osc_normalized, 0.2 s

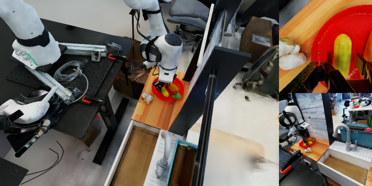R 556 156 138, 1 0 -100, 59 81 1, 46. Camera 625 -376 914, -20 50 -84, 93 37 0

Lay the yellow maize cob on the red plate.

[-0.055, -0.001, 0.256, -0.004, 0.005, -0.007, -0.97]
